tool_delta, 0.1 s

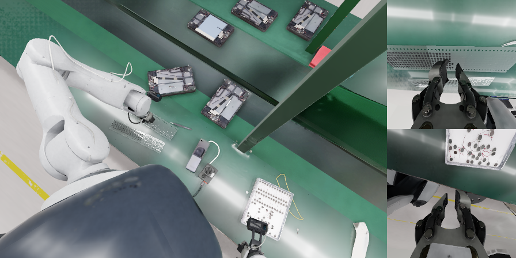R 210 907 -207, 5 98 17, 95 0 -32, 17. L -228 1007 339, 0 100 0, 85 1 -52, 15. Camera 1029, 0 96 28, 100 0 0

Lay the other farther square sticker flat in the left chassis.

R500500500500500500501 L500500505500500500501
